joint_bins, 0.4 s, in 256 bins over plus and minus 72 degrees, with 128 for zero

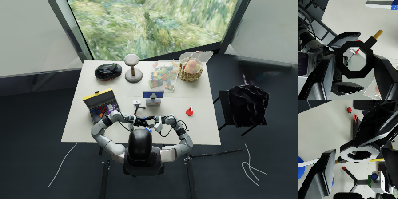R joints -32 -48 23 -6 12 -38 63, 229 -16 159, -3 95 -32, 51 29 81, 57. L joints -73 65 -53 -15 59 -56 3, 226 -9 160, 0 -81 -58, 74 39 -55, 44. Camera -144 -41 1193, 47 1 -88, 1 -100 0

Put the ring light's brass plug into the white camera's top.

128 128 128 128 128 128 128 166 128 128 128 128 128 128 128 0
